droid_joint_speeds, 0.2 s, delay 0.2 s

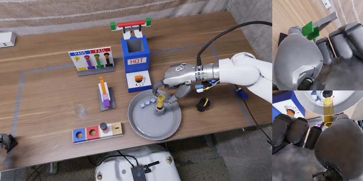R joints -48 -60 -16 -98 -9 44 40, 422 -142 155, -33 47 -82, -82 -57 0, 22, tips -11 -153 233, -7 -179 232, 4 -143 136, 26 -145 127, 36 -153 115. L joints 122 61 -31 -104 125 10 22, 404 515 94, 76 57 -31, 59 -80 -1, 39, tips -51 146 225, -49 193 226, -16 144 127, 5 147 123, 21 152 116. Camera 171 6 763, 45 -9 -89, -20 -98 0

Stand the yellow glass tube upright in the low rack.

[0.41, 0.44, -0.40, -0.58, -0.23, -0.75, 0.31, 0.91, 0.000, 0.000, 0.000, 0.000, 0.000, 0.000, 0.000, 0.000, 0.000, 0.000, 0.000, 0.000, 0.000, 0.000, 0.000, 0.31, -0.19, -0.20, -0.33, 0.11, -0.02, -0.10, 0.56, 0.000, 0.000, 0.000, 0.000, 0.000, 0.000, 0.000, 0.000, 0.000, 0.000, 0.000, 0.000, 0.000, 0.000, 0.000]
